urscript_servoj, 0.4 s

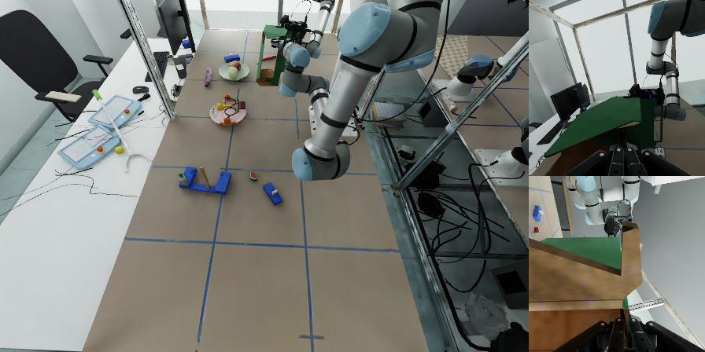R joints 18 -98 106 50 65 -83, 347 -311 400, 54 77 33, -13 -30 94, 4. L joints -25 -122 -116 -152 -98 -3, 335 -58 441, 21 -95 -24, -96 -16 -21, 0. Camera 388 1115 996, 1 -56 -83, -100 -3 1
servoj([0.3089, -1.7018, 1.8507, 0.8734, 1.1280, -1.4464]) # right
rq_move(243) # right
servoj([-0.4398, -2.1336, -2.0196, -2.6606, -1.7146, -0.0548]) # left
rq_move(255) # left

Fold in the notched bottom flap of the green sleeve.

rq_move(255) # right
servoj([-0.4651, -2.1026, -2.0745, -2.6378, -1.7341, -0.0659]) # left
rq_move(254) # left
